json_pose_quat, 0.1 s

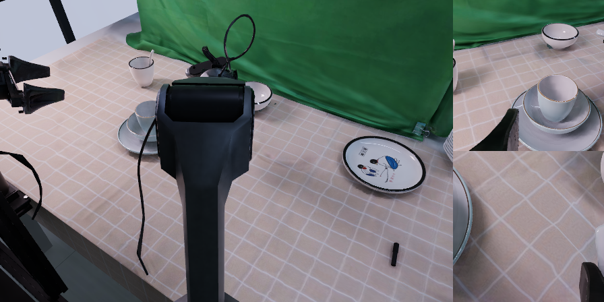R 432 -20 115, 58 36 -73, 71 -67 22, 14. L 180 229 228, 89 -34 -30, -36 -93 0, 95. Camera -111 -401 604, 60 41 -69, 57 -82 0
{"right": {"position": [0.432, -0.020, 0.115], "rotation": [0.041, -0.839, -0.403, -0.363], "gripper": 0.014}, "left": {"position": [0.180, 0.229, 0.228], "rotation": [0.106, 0.793, -0.148, 0.582], "gripper": 0.095}}

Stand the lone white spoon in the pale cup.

{"right": {"position": [0.422, 0.014, 0.148], "rotation": [0.082, -0.806, -0.389, -0.439], "gripper": 0.000}, "left": {"position": [0.180, 0.229, 0.227], "gripper": 0.096}}
